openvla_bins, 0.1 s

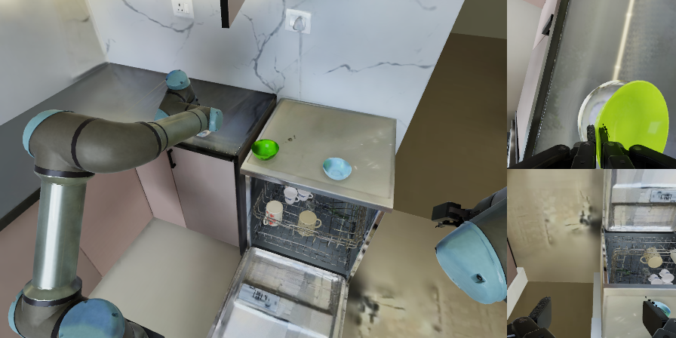R 410 116 566, 21 32 92, -93 -23 29, 88. L -240 -188 1277, 5 35 94, 11 -93 34, 5. Camera 199, 0 -73 -69

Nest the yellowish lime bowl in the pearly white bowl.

128 128 128 128 128 128 255 128 129 129 128 128 128 7
